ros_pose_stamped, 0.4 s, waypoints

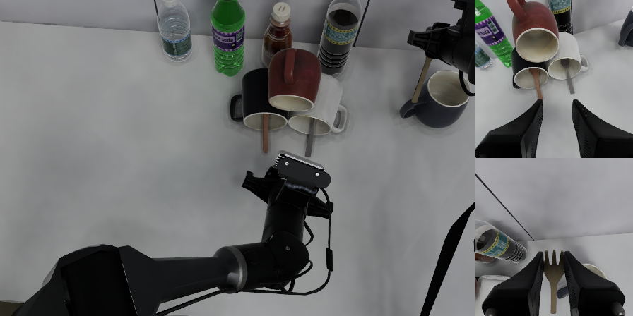R 590 -300 203, 71 11 -69, 1 -99 -14, 24. L 370 -80 107, 83 -7 -55, -21 -96 -19, 35. Camera 21 -24 948, 39 4 -92, 10 -100 0
right_pose: {position: {x: 0.5901, y: -0.2996, z: 0.2028}, orientation: {x: -0.920, y: 0.024, z: -0.386, w: 0.068}}
right_gripper: {position: 0.0243}
left_pose: {position: {x: 0.3699, y: -0.0798, z: 0.1070}, orientation: {x: -0.869, y: 0.139, z: -0.474, w: 0.034}}
left_gripper: {position: 0.0349}

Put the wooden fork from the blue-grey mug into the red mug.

right_pose: {position: {x: 0.4844, y: -0.1695, z: 0.1827}, orientation: {x: -0.938, y: 0.156, z: -0.242, w: 0.192}}
right_gripper: {position: 0.0001}
left_pose: {position: {x: 0.2713, y: -0.0471, z: 0.1684}, orientation: {x: -0.803, y: 0.319, z: -0.490, w: 0.115}}
left_gripper: {position: 0.0357}
